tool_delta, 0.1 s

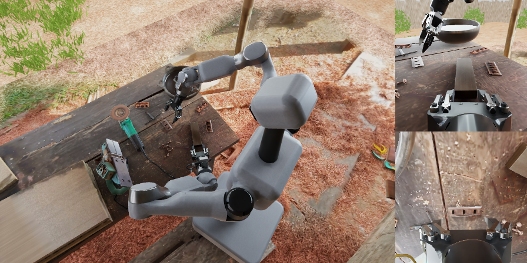R -163 1175 791, -43 85 -30, 57 0 -82, 87. L 7 1216 637, -14 40 90, 99 0 15, 46. Camera 1228, 0 86 51, 100 -1 0

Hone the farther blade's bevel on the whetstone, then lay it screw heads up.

R497503505500499499501 L500500500500500500454
